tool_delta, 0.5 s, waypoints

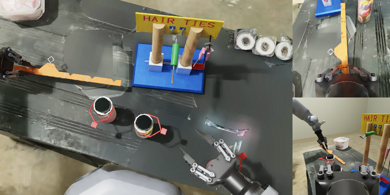R 104 865 90, -67 29 69, 72 1 69, 58. L -350 1052 323, 53 85 5, -14 14 -98, 18. Camera 1134, 0 98 22, 100 0 0

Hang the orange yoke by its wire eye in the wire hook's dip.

R500500500500500500501 L693517490552511545482
